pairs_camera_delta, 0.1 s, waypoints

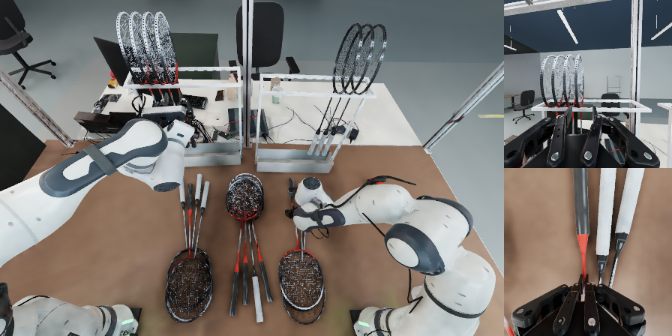R 227 271 1160, -3 60 80, 100 4 1, 8. L -273 -251 774, -11 -87 48, 99 -8 8, 46. Camera 1116, 3 -58 -81

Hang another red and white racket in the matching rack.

R: position x=+1 y=-12 z=-16 rotation rx=+0.0 ry=-0.3 rz=-0.5 grip=-8 | L: position x=+31 y=+21 z=-39 rotation rx=+7.5 ry=+0.5 rz=-1.8
